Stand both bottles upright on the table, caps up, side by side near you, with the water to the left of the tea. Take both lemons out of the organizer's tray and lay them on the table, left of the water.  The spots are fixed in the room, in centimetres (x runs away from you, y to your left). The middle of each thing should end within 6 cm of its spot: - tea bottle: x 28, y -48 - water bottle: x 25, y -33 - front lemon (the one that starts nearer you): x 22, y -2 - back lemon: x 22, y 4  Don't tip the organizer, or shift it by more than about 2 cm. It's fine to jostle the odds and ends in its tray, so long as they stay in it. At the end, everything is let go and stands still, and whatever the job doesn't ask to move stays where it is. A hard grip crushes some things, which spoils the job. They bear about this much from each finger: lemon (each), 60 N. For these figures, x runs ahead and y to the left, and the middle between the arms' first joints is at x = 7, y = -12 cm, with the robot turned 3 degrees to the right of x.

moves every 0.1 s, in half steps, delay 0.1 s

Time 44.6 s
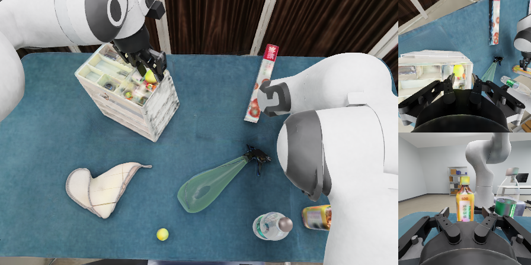C569 R586684275510505401401500490085e557586278 L471651347516598489587480454045e438550242

L502520527514502519500
L511522520511502515500
L514524514511502511500
L512520513509500506500
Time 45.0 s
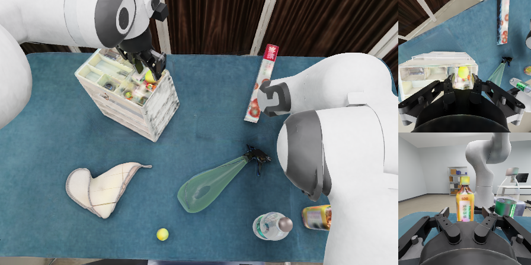C569 R586684275510505401401500490085e557586278 L470652349508599494587490452045e439550242

L506516513506500502500
L503512514
L503510514
L503510514
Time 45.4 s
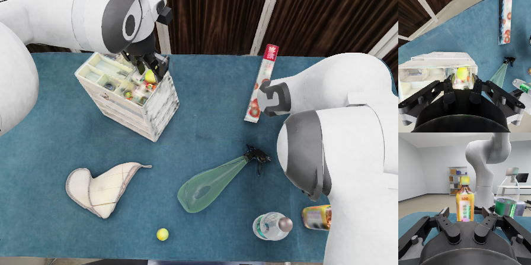C569 R586684275510505401401500490085e557586278 L471653349506600495587493452045e439550242

L503510514
L504510512
L503508510
L501506507
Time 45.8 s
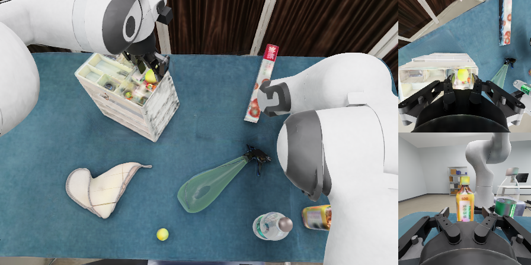C569 R586684275510505401401500490085e557586278 L471654350506600496587493452045e439550243

L502504505
L502504505
L502504505
L502504505
L502504505
L502504505
L502504505
L502504505
L502504505
L502504505
L499502502500500500493
L496502500500500500493
L494502498500500500490
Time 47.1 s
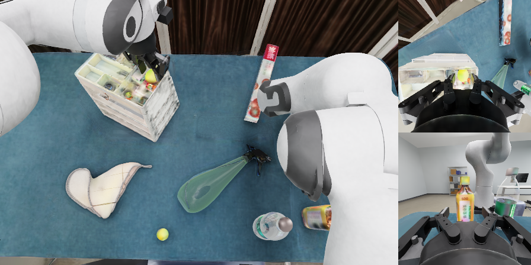C569 R586684275510505401401500490085e557586278 L471654350506600497587493452040e439550243

L493500495500500500495
L494496493500500500463
L496498490498500499467
L496498488498500499470
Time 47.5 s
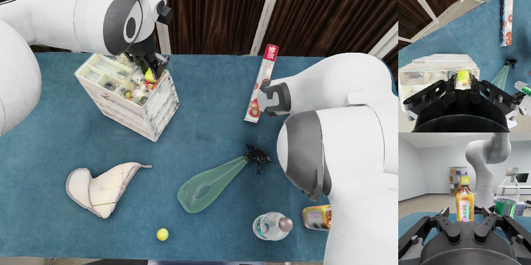C569 R586684275510505401401500490085e557586278 L471655351506600497587494452027e439550243

L496498488498500499476
L496498488498500499476
L496498488498500499476
L496498488
L496498488
L496498488
L496498488
L496498488
L496498488
L496498488
L498498488
L497498490
